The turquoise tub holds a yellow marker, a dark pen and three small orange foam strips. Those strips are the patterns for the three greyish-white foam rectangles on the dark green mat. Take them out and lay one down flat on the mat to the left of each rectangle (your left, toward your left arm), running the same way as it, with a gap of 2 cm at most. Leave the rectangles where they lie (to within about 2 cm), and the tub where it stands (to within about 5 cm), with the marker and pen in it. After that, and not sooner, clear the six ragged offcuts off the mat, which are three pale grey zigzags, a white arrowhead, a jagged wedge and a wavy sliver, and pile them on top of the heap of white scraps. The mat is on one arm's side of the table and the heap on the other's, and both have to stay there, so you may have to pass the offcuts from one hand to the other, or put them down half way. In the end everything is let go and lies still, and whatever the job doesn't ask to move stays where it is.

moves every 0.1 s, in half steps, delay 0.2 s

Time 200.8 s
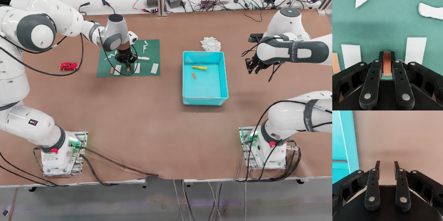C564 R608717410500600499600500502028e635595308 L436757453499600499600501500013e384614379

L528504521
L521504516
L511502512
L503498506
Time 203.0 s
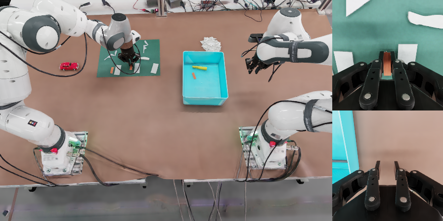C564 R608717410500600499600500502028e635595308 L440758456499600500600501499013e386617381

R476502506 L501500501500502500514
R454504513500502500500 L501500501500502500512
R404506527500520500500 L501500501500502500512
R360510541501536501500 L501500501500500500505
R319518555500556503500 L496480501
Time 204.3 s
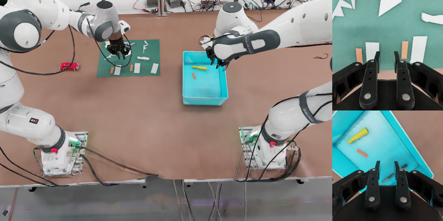C564 R556717422502600503571501429028e616591337 L425739455500600500600500498025e378605370

R351634557493590504500 L361414457
R398652543494578503500 L384430464
R432654533494570503500 L403440473
R462630527496546501500 L430456481
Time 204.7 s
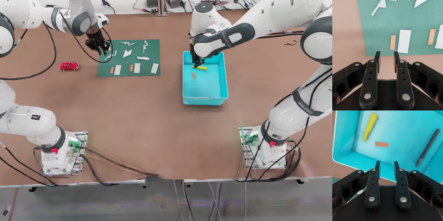C564 R532725429500600502528502404028e606596358 L402725450500600500600500498025e370595355

R478602523497528500500 L452468487
R485566519499512499500 L475480494
R487544515 L489488497
R487532512 L497492500
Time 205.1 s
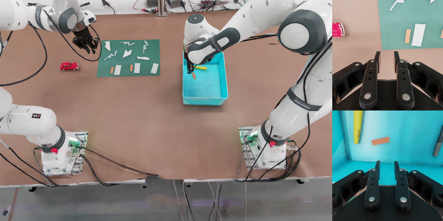C564 R528741431500600499504499400028e599602370 L391718447499600500600501498025e367592346

R488530511 L499494501
R490532510 L498494504
R493532510 L498494504
R491532508 L498494504
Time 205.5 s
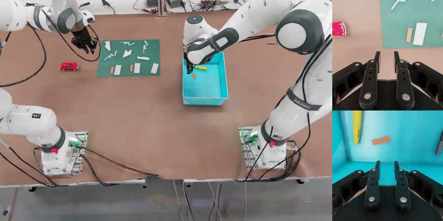C564 R527741431500600499502499400028e598603371 L390718446499600500600501498025e367592345

R490526507 L501494504
R491518505 L503494503
R496506504 L506494503
L506496503
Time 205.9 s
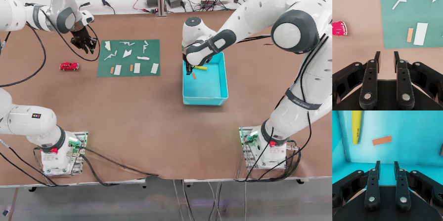C564 R526745432501600499502499400028e596605373 L390718447499600500600501499025e367592345

R503492500 L503500503
R504490499
R504492496
R504492496
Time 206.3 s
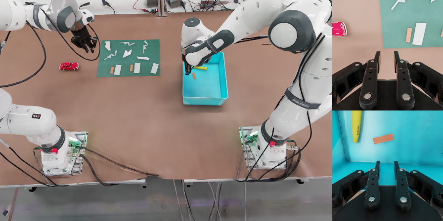C564 R525746433500600499502499400028e595606374 L390717447500600500600500498025e367592345

R504492496
R504492496
R504494496
R506494495
R506496495
R507498493
R507500493
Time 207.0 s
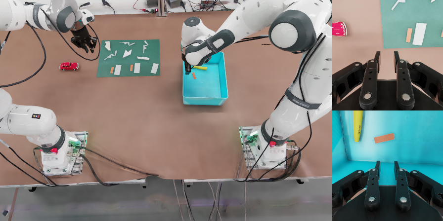C564 R525745433500600500502500400028e595606374 L390717447500600500600500498025e367592345

R507502493
R506500495
R503500497
hold
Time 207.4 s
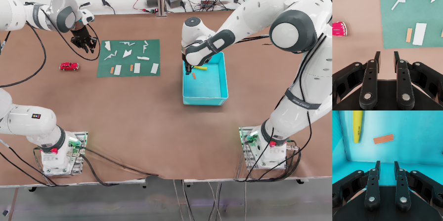C564 R526745433500600500502500400028e596606373 L390717447500600500600500498025e367592345

hold
hold
R500518500
R501534499
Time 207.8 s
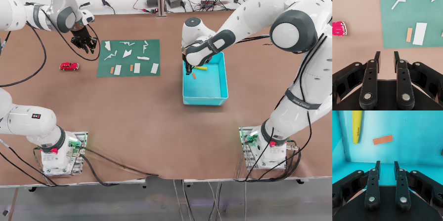C564 R526745432500600499502499400028e596605373 L390718447500600499600500498025e367592345

R500554500
R497568503
R491574508
R487576509
R486566511
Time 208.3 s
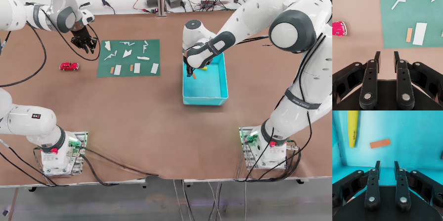C564 R528749431501600499503499400028e595606374 L390717447500600500600500498025e367592345

R484554512
R483538514
R481528515
R482522516
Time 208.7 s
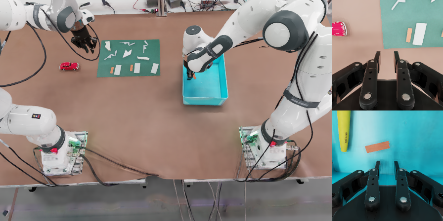C564 R528756430501600498503498400028e593609377 L390717447500600500600500498025e367592345

R482520516
R482520516
R482520516
R484520515
R487518512
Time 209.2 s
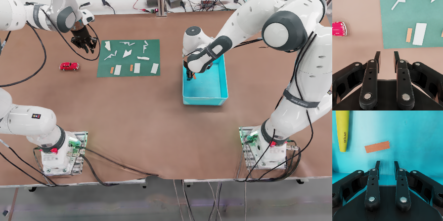C564 R528757431501600499503499400028e593610378 L390717447500600500600500498025e367592345

R491512508
R494504505
hold
hold
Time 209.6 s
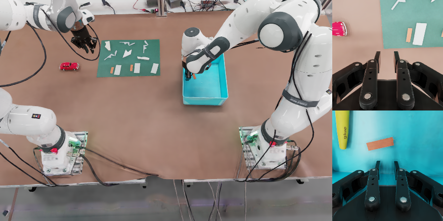C564 R526759432500600499502499400029e591612379 L390717447500600500600500498025e367592345

R503500497
R503500497
R503500497
R503500497
R503500497
R503500497
R503500497
R503500497
R519500496
R533500497
R547500497
R564500498
R571500497
R575500495
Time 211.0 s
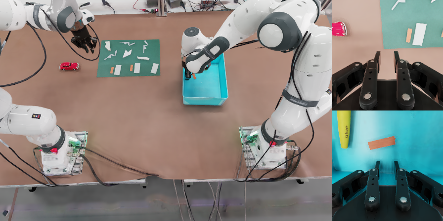C564 R526759433500600500502500400029e591612380 L390717447500600500600500499025e367592345

R570500492
R563500491
R547480489
R500500500500500500500
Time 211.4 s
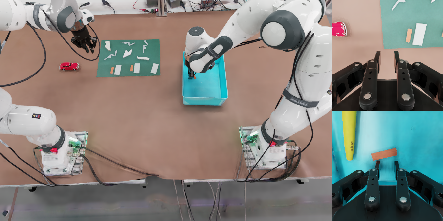C564 R532759434500600500500500400029e593611379 L390717447500600500600500499025e367592345

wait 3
R500480500
R500460500
R500436500500498500500
R500412500500496500500
R500406497
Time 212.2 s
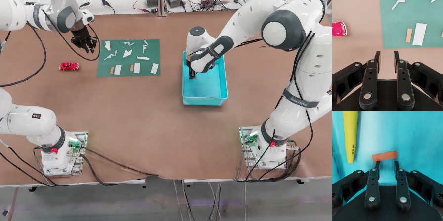C564 R532759434500600500500500400029e594610379 L390717447500600500600500499025e367592345

R502412493
R503434489497496503500
R505458487496496504500
R505474485494498505500
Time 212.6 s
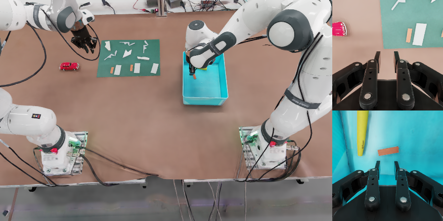C564 R532750436502600502501502400029e596607375 L390717447500600500600500499025e367592345

R506480483494498505500
R506480483494498505500
R506480483494498505500
R508482485496498504500
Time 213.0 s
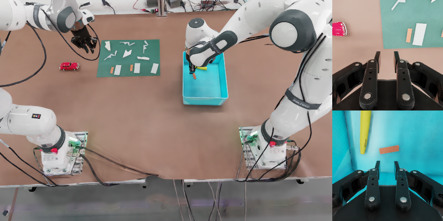C564 R531748436502600502502502400029e596605374 L390717447500600500600500499025e367592345

R509482489
R507486490
R503492494
hold
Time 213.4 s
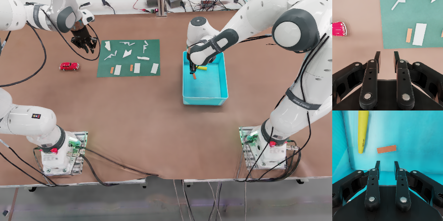C564 R532746435500600500503500400029e598604373 L390717447500600500600500499025e367592345

R497504500
R497506503
R497506503
R496506504
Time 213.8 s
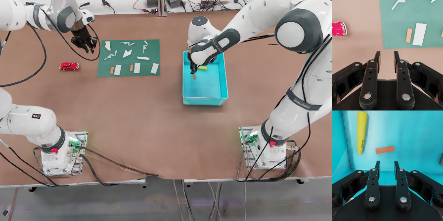C564 R533745434500600500503500400029e599603371 L390717447500600500600500499025e367592345

R496506504
R496506504
R496506504
R496506504
R496506504
R498506504500500500514
R500504506500498500514
R503504509500476500513
R504502510500456500500
R508500512500432500500
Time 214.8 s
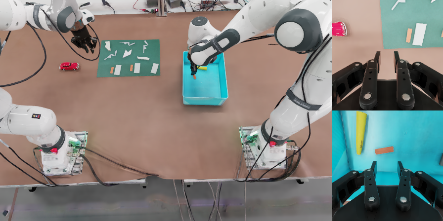C564 R533745433500600500504500400042e598603372 L390717447500600500600500499025e367592345

R509500513501416501500
R509500513501402501500
R511500512503392500500
R512502510503384500500
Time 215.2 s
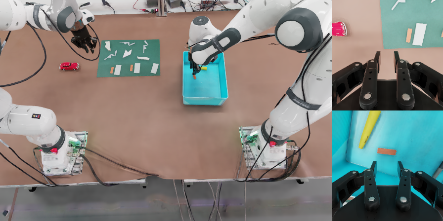C564 R534745434500600499537499407043e599604373 L390717447500600500600500499025e367592345

R512502510504380499500
R514502509504380499500
R514502509504380499500
R512502507506386497500
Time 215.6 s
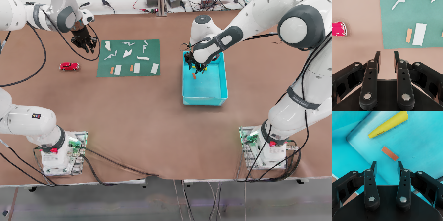C564 R535745435499600498582500442043e602604374 L390717447500600500600500499025e367592345

R514502506506390497500
R513502505506404497500
R511502503504414499500
R511502503504440499500
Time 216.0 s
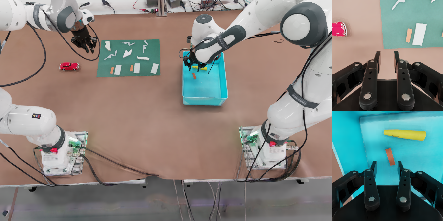C564 R536745436499600498600501496043e604604376 L390717447500600500600500499025e367592345

R513502502504462496500
R511502500504480496500
R510502499504488496500
R508502500504492496500
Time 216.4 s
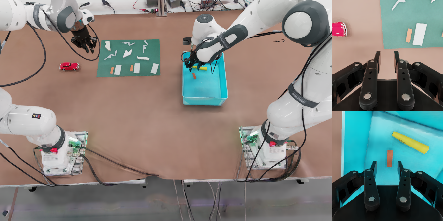C564 R536745436498600498597502524043e606604377 L390717447500600500600500498025e367592345

R508502500504494496500
R508502500
R507500499
hold
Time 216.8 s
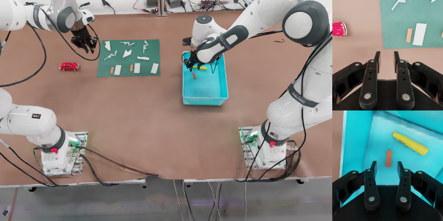C564 R537746436499600499596501528043e606604377 L390717447500600500600500498025e367592345

hold
hold
hold
hold
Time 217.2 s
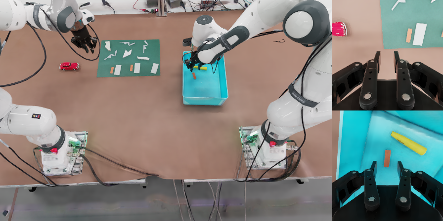C564 R538746436500600499596500529043e606604377 L390717447500600500600500499025e367592345

hold
hold
R500516500
R501532499
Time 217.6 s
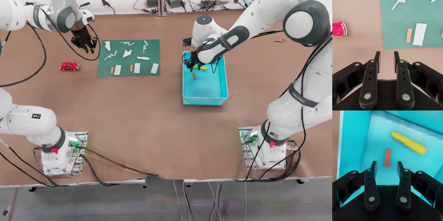C564 R538746436500600499596500528043e606604377 L390717447500600500600500499025e367592345

R499550499
R497564500
R494566503
R491564503
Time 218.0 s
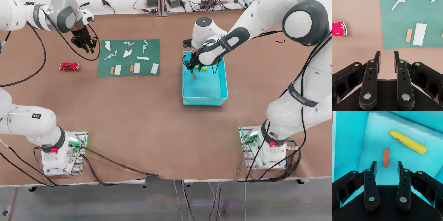C564 R539749436501600500596499528043e606605379 L390717447500600500600500499025e367592345

R490550504
R488538508
R488524511
R487514512
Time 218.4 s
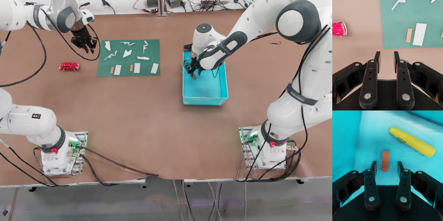C564 R539757434501600499596500528043e605609383 L390717447500600500600500499025e367592345

R487508515
R487506515
R487506515
R487508515
R488508514
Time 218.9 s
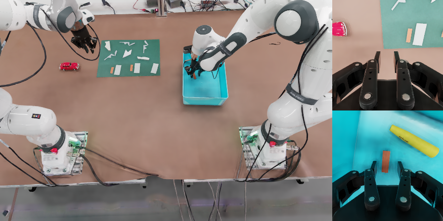C564 R539758434501600499596500528043e604610384 L390717447500600500600500499025e367592345

R491508508
R496506504
R499504501
hold
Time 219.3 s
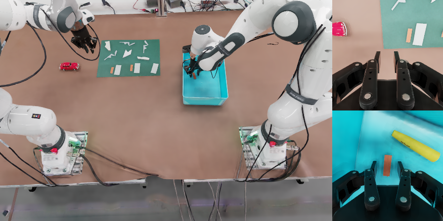C564 R538759436500600500596500528043e603611384 L390717447500600500600500499025e367592345

hold
R503496500
R501496499
R501496499
R501496499
R501496499
R501496499
R501496499
R501496499500500500460
R501496499500500500460
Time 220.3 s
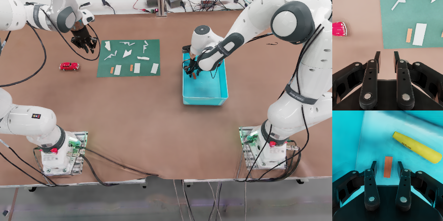C564 R537759436500600499596500528043e602611385 L390717447500600500600500499025e367592345

R501496499500500500460
R502500496500500500476
R502500496500500500487
R502500496500500500487
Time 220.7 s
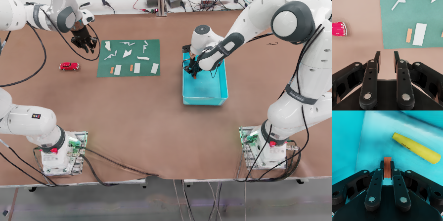C564 R537759436500600500596500528013e603611385 L390717447500600500600500499025e367592345

R502500496500500500487
R502500496
R502500496
R503500497
R503500497
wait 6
R503478497
R504454499
R503404500500504500490
R503358500499508499490
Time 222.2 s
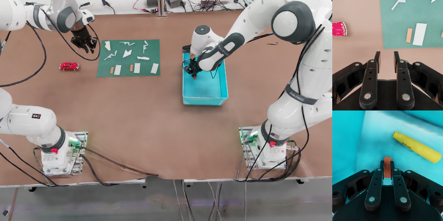C564 R537758436500600500596500528013e603610384 L390717447500600500600500499025e367592345

R484324504499512499490
R466306505497514500490
R415338514497516500490
R369374524496518501490
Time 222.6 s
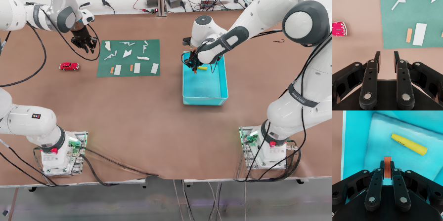C564 R536742437500600501597499523013e606604376 L390717447500600500600500499025e367592345

R325430535493522504490
R296474540489524505490
R285510551487526504490
R283534564489526502490
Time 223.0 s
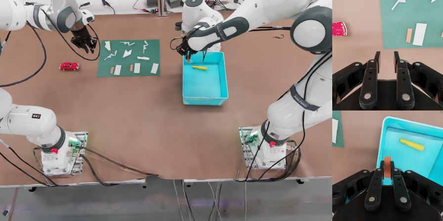C564 R522721439501600505599498513013e603601369 L390717447500600500600500499025e367592345

R288560572490526501490
R293576571490526501490
R318602566492526500490
R341620559493524498490
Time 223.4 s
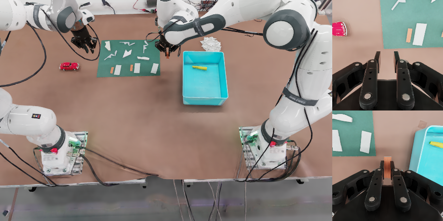C564 R494721444499600503600501500013e590614380 L390717447500600500600500499025e367592345

R382634547494522497490
R415636538496522498490
R447622528496518498490
R465602522499516499490
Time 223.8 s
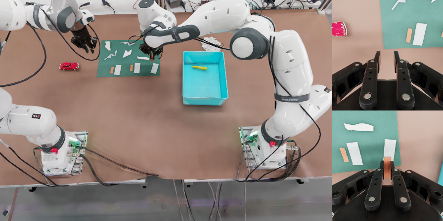C564 R473736450499600501599501488013e573636388 L390717447500600500600500499025e367592345

R477574516499510499490
R481552512
R481538509
R483532505
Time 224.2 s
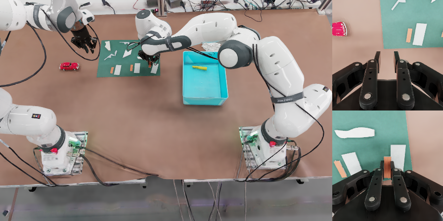C564 R470751452500600499598500480013e567650389 L390717447500600500600500499025e367592345

R483532505
R484532504
R484534504
R484534504
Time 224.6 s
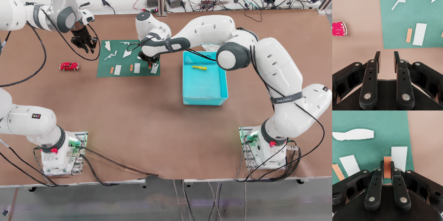C564 R470753452500600499598499479013e566653390 L390717447500600500600500499025e367592345

R484528504
R483524505
R483520505
R483518505
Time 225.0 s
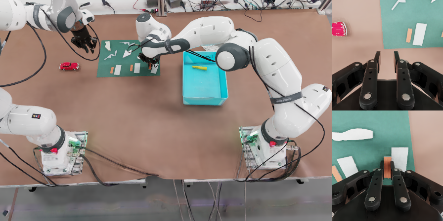C564 R470755452500600499598499479013e566654390 L390717447500600500600500499025e367592345

R484518504
R486518502
R487514504
R487504509
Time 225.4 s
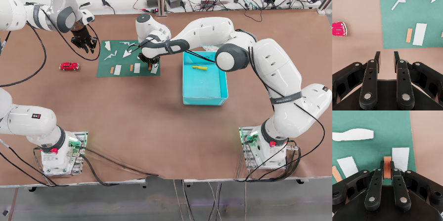C564 R469757452501600499598499479013e566655390 L390717447500600500600500499025e367592345

R488494511
R491496511
R493496510
R497492508
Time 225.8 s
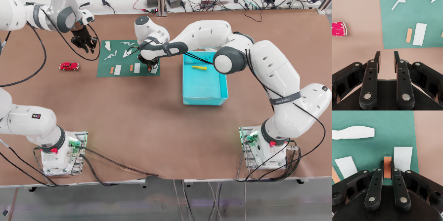C564 R468758452501600500598499479013e564657389 L390717447500600500600500499025e367592345

R497492506
R500492503
R500492500
R501492499
